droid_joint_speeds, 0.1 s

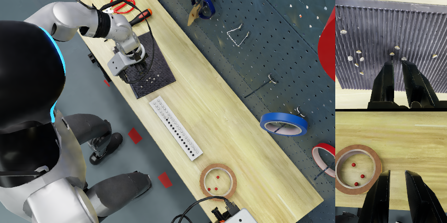R joints -6 -36 -20 9 16 36 33, 264 -324 102, 70 7 -71, 10 -99 -1, 17. L joints -69 45 -86 40 70 -42 -17, 287 189 24, 15 -2 -99, 4 100 -1, 11. Camera 144 -193 873, 15 23 -96, 85 -53 0

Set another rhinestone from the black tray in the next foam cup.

[0.00, 0.00, 0.00, 0.00, 0.00, 0.00, 0.00, 0.80, 0.01, 0.02, 0.01, -0.03, 0.00, 0.00, 0.00, 0.88]
